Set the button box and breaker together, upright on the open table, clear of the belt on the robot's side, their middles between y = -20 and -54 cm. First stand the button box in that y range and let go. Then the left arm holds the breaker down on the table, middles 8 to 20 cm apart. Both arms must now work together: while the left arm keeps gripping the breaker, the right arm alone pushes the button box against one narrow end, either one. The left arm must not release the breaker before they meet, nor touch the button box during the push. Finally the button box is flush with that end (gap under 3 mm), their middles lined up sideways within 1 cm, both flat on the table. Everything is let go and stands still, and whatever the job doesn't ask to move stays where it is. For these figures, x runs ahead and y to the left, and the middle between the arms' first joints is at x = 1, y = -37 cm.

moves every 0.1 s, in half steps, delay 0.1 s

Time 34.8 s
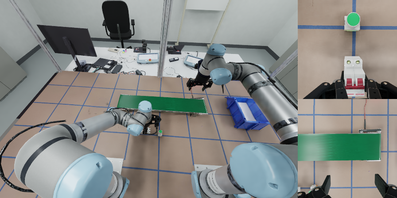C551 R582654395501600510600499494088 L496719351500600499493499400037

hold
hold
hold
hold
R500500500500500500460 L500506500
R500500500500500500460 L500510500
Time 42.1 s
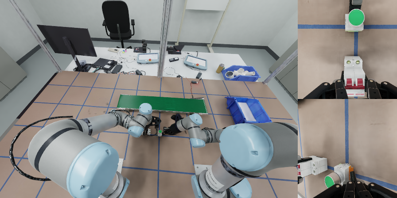C551 R528729348442582504581558494000 L496725351500600499493499400037

R469500507
R469498507
R467498506
R470500505
R476500505
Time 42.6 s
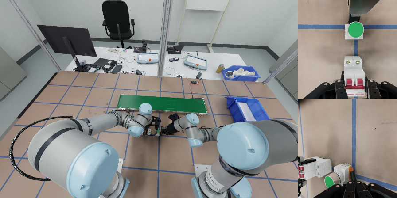C551 R524729349442582504581558494000 L496725351500600499493499400037

R479500504
R479500504
R481500505
R481500505
R481500503
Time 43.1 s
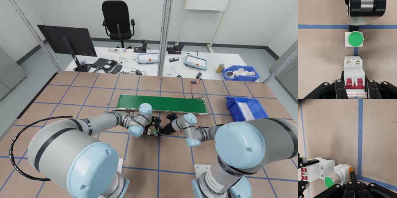C551 R520729349442582504581558494000 L496725351500600499493499400037

R483498504
R485498505
R486498503
R488500504
R488500504
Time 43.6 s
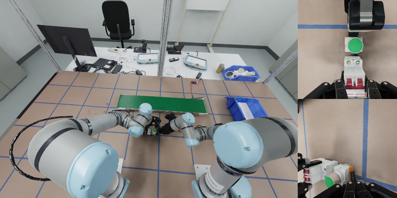C551 R518729349442582504581558494000 L496725351500600499493499400037

R490500504
R490500502
R490500502
R492500503
R492500503
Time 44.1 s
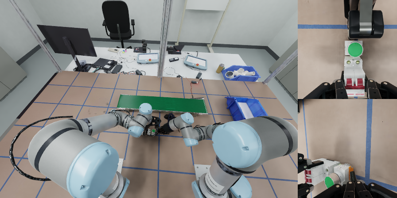C551 R516729349442582504581558494000 L496725351500600499493499400037

R492500503
R492498503
R492498503
R492498503
R492500503
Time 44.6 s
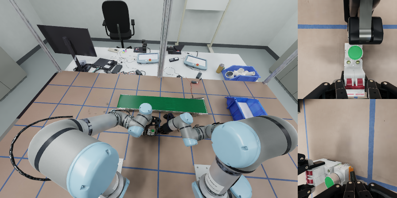C551 R515729350442582504581558494000 L496725351500600499493499400037

R492500503
R494500504
R497500503
hold
hold
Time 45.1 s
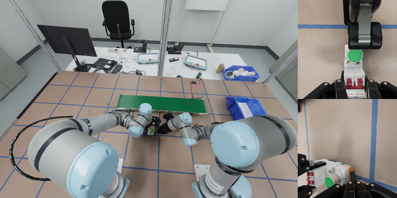C551 R514729350443582504582558494000 L496725351500600499493499400037

hold
R504498502
R506498500
R515494500 L500500500501500498526
R522490500 L500500500501500498526
R526480500 L500498500502500501540
R529472499 L500498500502500501540
R529466499 L500496500502500501540
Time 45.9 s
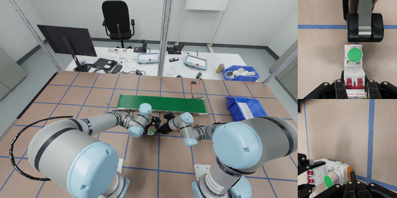C551 R517728350443582504582558494000 L496725351500600500493500400052

R524466499 L500496500500500500537
R535440499 L500474500500500500522
R546416498 L500452500500500500513
R555396497501500498540 L500414500500500500513
R560382497501500498540 L500382500500500500507
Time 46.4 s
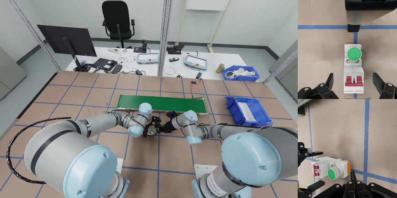C551 R522720349443582504582558494000 L496722351500600500493500400089

R555392497501500498540 L500374500
R549404497500500500540 L500376500
R536432498500500500540 L500408500
R522456498500500500540 L500438500
R513474501500500500540 L500464500
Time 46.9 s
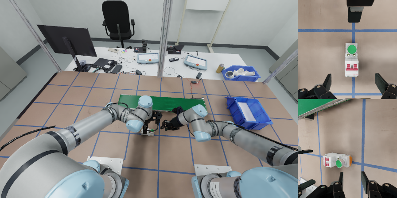C551 R529706349443582504582557494040 L496705351500600500493500400089

R506486500500500500540 L500482500
R504492502502500501539 L500492500
R504496502502500501524
R501498503502500501511
R502500501500500500508
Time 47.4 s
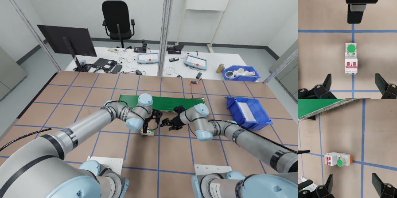C551 R530704349443582504582557495087 L496703351500600500493500400089

hold
hold
hold
hold
hold
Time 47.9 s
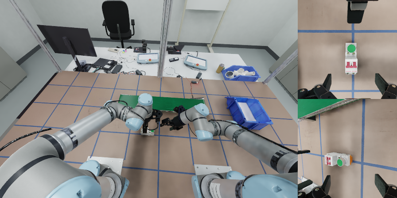C551 R530704349443582504582557494088 L496703351500600500493500400089

hold
hold
hold
hold
hold
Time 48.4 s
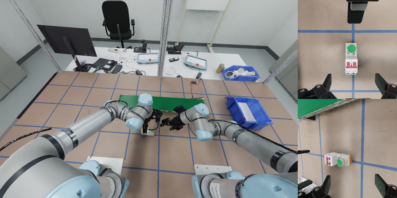C551 R530704349443582504582557494088 L496703351500600500493500400089

hold
hold
hold
hold
hold
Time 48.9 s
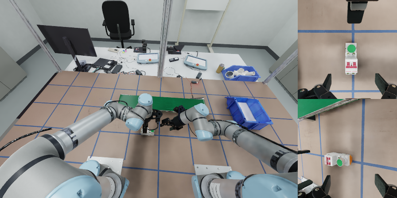C551 R530704349443582504582557494088 L496703351500600500493500400089

done
